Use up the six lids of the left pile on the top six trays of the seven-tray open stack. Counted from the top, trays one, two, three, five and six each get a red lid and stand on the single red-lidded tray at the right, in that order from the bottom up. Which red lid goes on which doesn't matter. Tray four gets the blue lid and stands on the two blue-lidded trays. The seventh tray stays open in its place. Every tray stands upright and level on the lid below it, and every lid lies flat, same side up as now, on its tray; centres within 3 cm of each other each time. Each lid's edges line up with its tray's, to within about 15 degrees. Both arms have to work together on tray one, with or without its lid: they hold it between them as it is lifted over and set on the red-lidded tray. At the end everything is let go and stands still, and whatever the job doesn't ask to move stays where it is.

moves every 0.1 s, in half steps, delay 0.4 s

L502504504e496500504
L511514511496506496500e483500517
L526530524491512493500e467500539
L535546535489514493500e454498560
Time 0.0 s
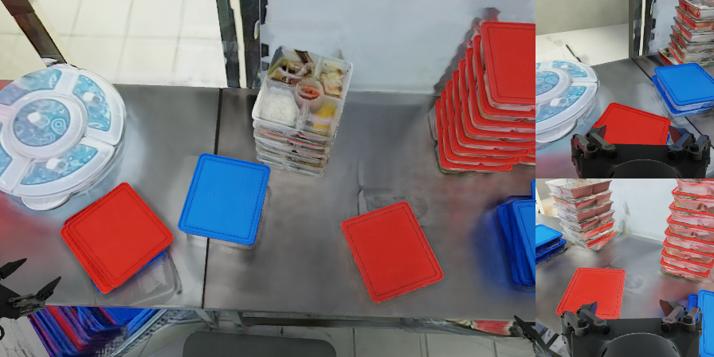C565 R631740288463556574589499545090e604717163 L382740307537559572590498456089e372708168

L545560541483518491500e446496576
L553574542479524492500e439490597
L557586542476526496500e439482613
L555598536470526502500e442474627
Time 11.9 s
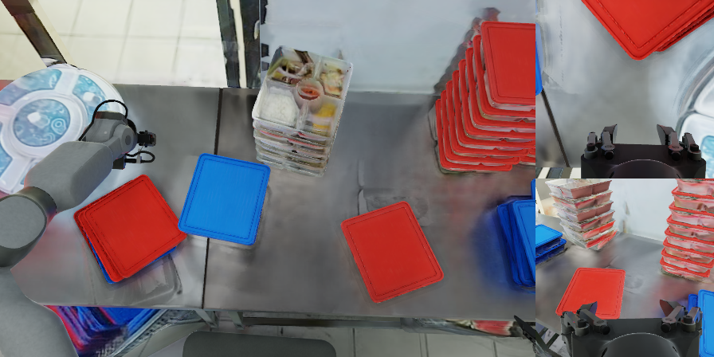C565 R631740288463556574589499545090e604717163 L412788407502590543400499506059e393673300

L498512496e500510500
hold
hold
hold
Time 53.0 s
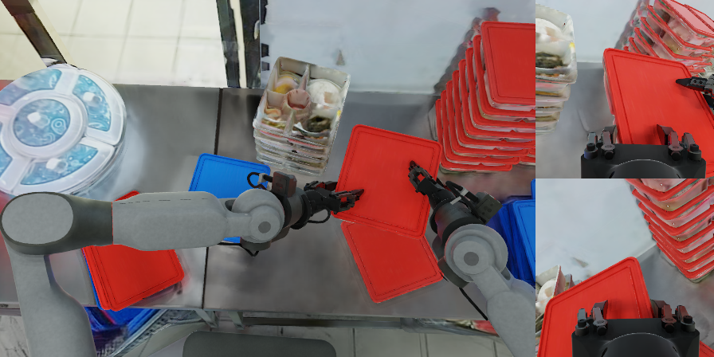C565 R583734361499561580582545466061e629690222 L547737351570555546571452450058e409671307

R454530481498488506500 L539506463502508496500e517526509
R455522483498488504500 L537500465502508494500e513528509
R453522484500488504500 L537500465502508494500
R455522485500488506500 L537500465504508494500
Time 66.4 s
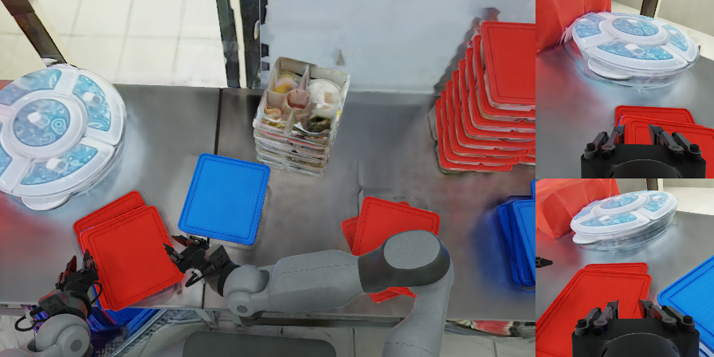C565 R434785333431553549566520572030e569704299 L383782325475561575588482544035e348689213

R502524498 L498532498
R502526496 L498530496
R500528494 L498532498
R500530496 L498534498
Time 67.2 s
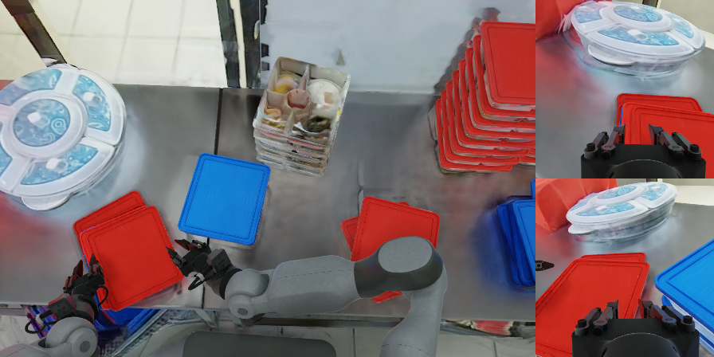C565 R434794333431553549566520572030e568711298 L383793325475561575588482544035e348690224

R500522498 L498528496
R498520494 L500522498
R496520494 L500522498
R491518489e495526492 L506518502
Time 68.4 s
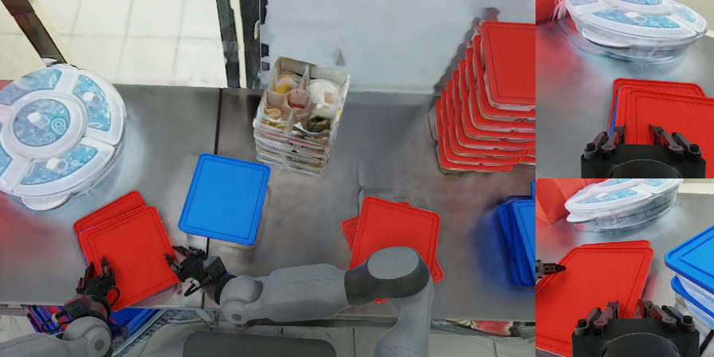C565 R431803332431553549567519572030e565721295 L386803327474561575588483544035e349692240

R498406494500500504500 L525408514
R509386507500502504500 L536390527504506496500
R517390507500502504500 L545394533504508496500
R527396516502506504500 L555400542504510496500
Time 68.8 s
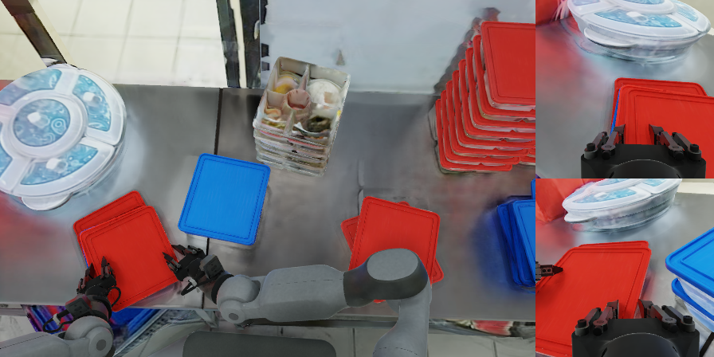C565 R430802332432555550567519571030e565721295 L386802326473562574588484546035e349692239

R536406521500506504500 L564410547504512498500
R546416527500510502500 L575418556504514498500
R555422534500514502500 L585426564504518498500
R555428532500514502500 L585428566504518498500
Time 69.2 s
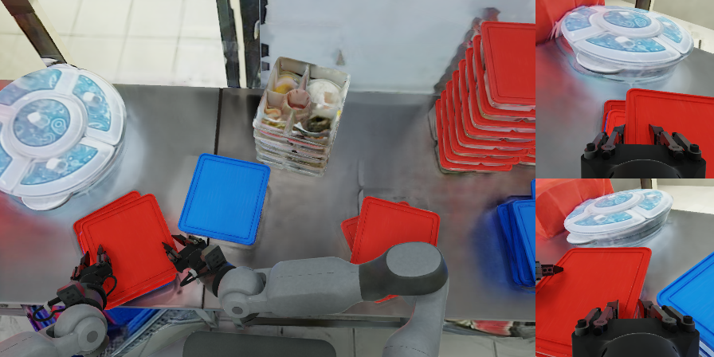C565 R435783335434554552570519569030e572713296 L390783330475562574589484544035e348690227

R555428532500514502500 L585430564504518498500
R550428530498512502500 L581432564504518500500
R548428528498512502500 L579434562504516500500
R547428530500512504500 L579436560504516498500
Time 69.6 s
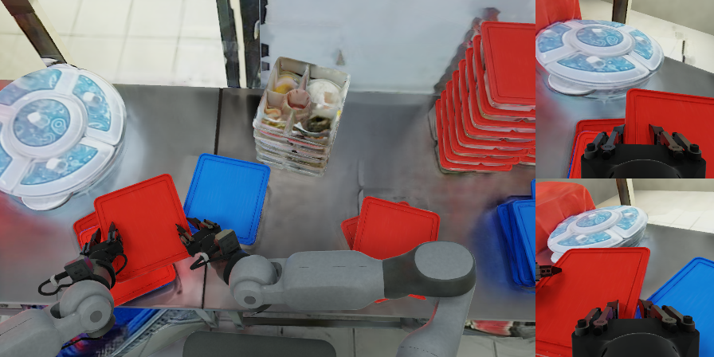C565 R447769342440555558577518561030e580705294 L402768341481562576592484537035e348690233

R544430529502512504500 L579436558504516498500
R547430530500512502500 L579436558502516500500
R544430529500512502500 L579436558502516500500
R545428533502512504500 L579434558504516498500e527486562
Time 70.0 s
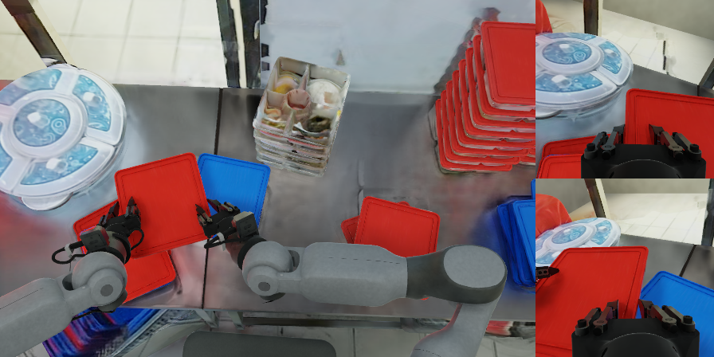C565 R460757350448556564584518552031e588698291 L415756353488561578595483528036e350688247

R545432531500510502500 L579436556504516498500e529486560
R547432530500512502500 L580438554502516498500
R547428534500514502500 L582438554502516498500
R545432535500512502500 L583438556502516498500
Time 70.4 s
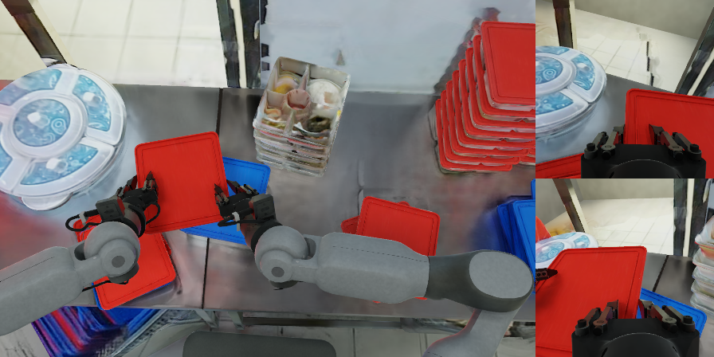C565 R472745358456557570589518542031e593692287 L427744365494560580597484519036e355683260

R545430537500512502500 L583438556502516498500
R545432537500514502500 L582438554502516498500
R545430537502514504500 L582436554502516498500
R524454522502506504500 L559460534502512498500
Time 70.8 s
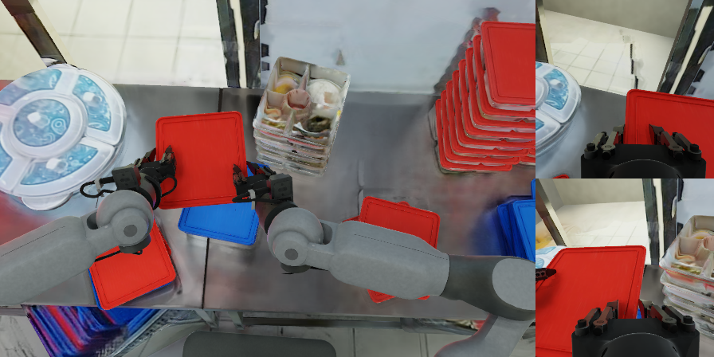C565 R484733365464558573593518532031e598686284 L440733376501560580598483511036e361680271

R502476506 L535482511502508498500
R488494495 L520498496
R488496495 L520498496
R488496495 L520498496
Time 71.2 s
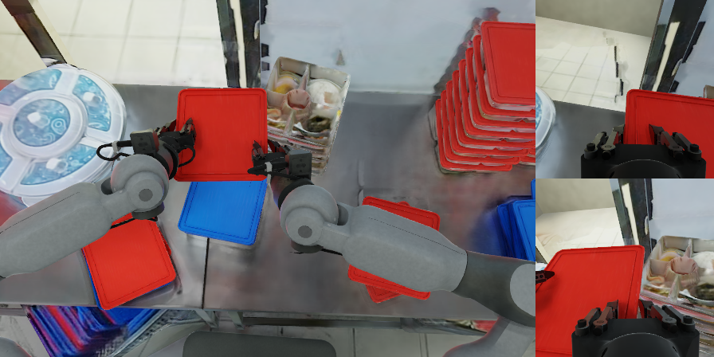C565 R495722373472558577596518521031e600682282 L452721387508559580599483502036e369675280

R488496495 L520498496
R486496495 L518500495
R486496495 L518500495
R486496495 L518500495
R486496495 L518500495
R494498500498500502500 L526502504
R502502506 L537504511500506498500
R507502510500502502500 L541506515500508498500
R507504508500502502500 L541508513500510500500
R507508508500502502500 L541510511498508500500
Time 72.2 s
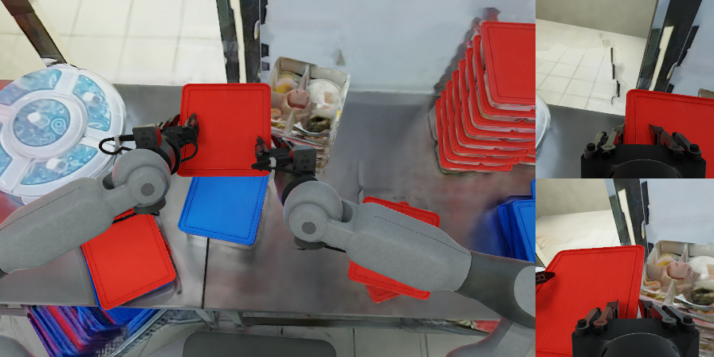C565 R496721374473558577596518521031e600681281 L454720388509558581599483501036e370674282

R509508507500502502500 L543510511498508498500
R509508507498502502500 L543510513498508498500
R507508508498502502500 L541508513500508500500
R507508510498502502500 L541508513500508500500
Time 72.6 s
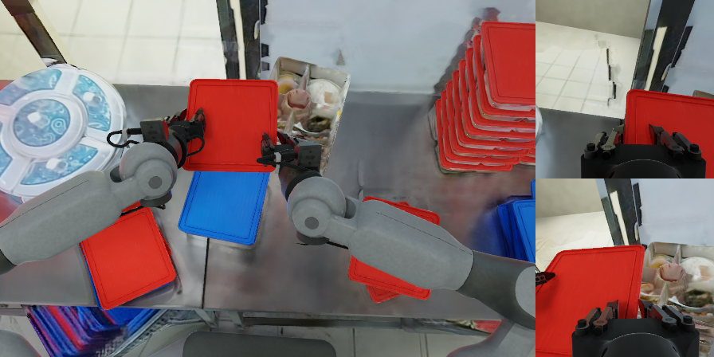C565 R500721376475558578597518518031e601681281 L458721392511558581599483498036e373674285

R507510508498502500500 L541510511500510498500
R507508510500502500500 L541510513500510498500
R507508510500502502500 L541510511498508498500
R509508509498504502500 L543510511498508500500
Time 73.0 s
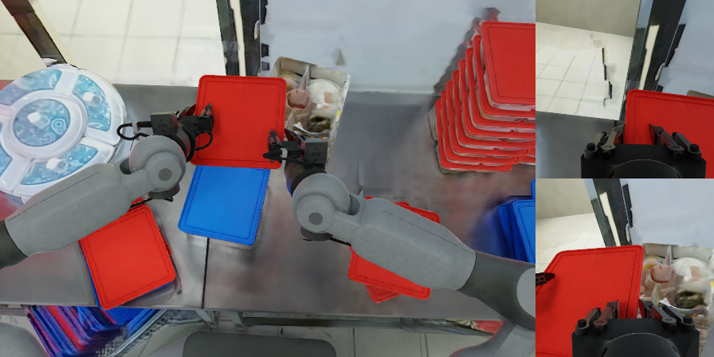C565 R504722379478558578597518514031e602682280 L462722396513558580599483496036e376674288

R509508509 L543508513498508500500
R507508508500502502500 L541510513500508498500
R507508508500502502500 L541510511500508498500
R507510508498502502500 L541510511498508498500
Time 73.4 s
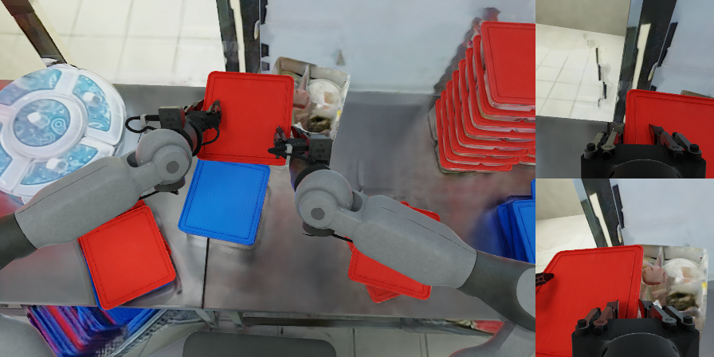C565 R507723382481558579598518510031e602682280 L467723400516558580598483492036e380674291

R509508511498502502500 L543508511500508500500
R507508510500502502500 L541508511500508500500
R507508510500502502500 L541510511498508498500
R507508510498502502500 L541510511498508498500
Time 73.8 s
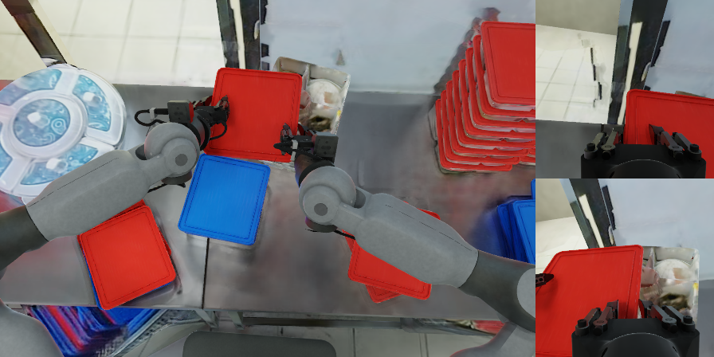C565 R511725384484559579598518507031e602683280 L471725403518558579598483490036e383674294

R507508510498502502500 L541508511500508498500
R507508510500502500500 L543508511500508500500
R507510510500502500500 L543510511500508500500
R507510510498504502500 L543510511500508498500
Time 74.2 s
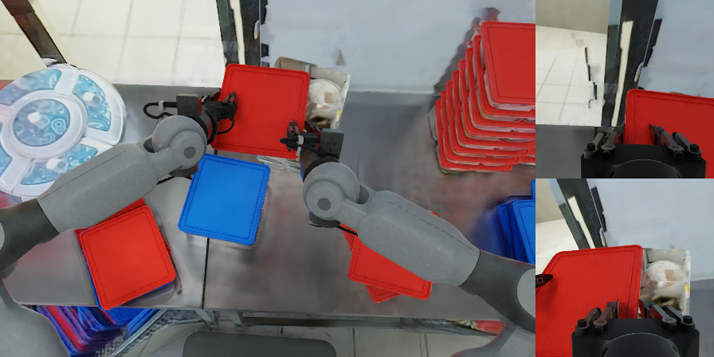C565 R515726387486559580598518503031e603683279 L476726407521558579598483487036e387675297

R507508510 L541510511498508498500
R505508512500502502500 L541510511498508500500
R507508511500502502500 L541508511500508500500
R507510510498502502500 L541510511500508498500
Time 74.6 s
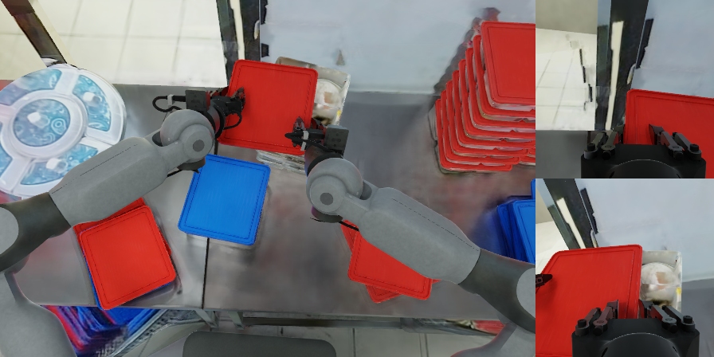C565 R519727390490559580598517500031e603684279 L480727411523557579597483484036e391675300

R507508510498502502500 L541510511498508498500
R507508510500502502500 L541510511498508500500
R505508512500502502500 L541508511500506500500
R507510511500502500500 L541510509500506498500
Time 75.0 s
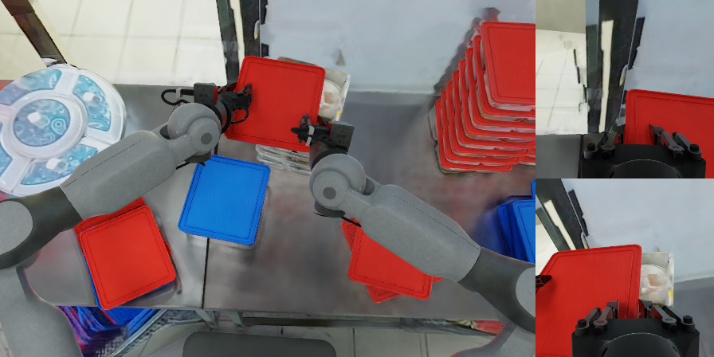C565 R523728392492559580598518496031e603684279 L485728415525557578597483481036e396676302

R507508511500502500500 L541510511500508498500
R505508510498502502500 L539510511498508498500
R505508512498502502500 L539510511498508500500
R505510512500502502500 L539510511500506500500
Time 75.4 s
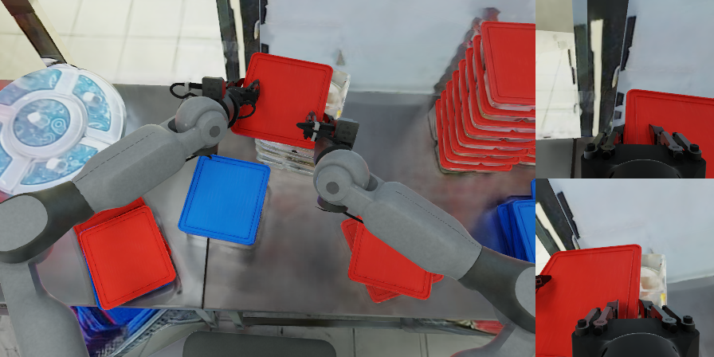C565 R527730395495559580598518493031e603685280 L489729418527557577596484478036e400676304

R505510512 L539512511500506498500
R505512512500502502500 L541514509498508498500
R505508510 L539512507498508500500
R500516506 L532518504
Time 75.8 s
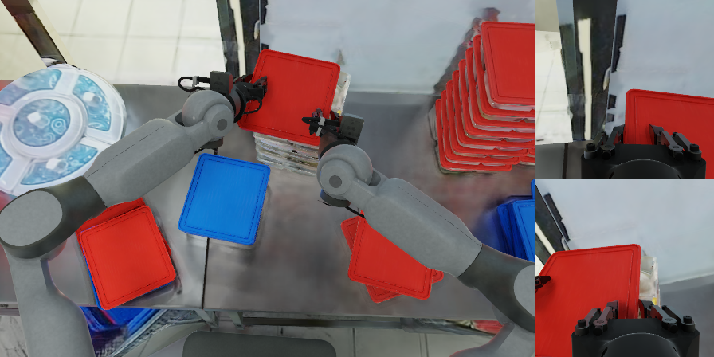C565 R531731398498560580598518489031e602685280 L494730422530557576595483475036e405677306

R496524504500500502500 L528526502
R496532504 L530532498
R494528504 L528528498
R492526501 L522526496
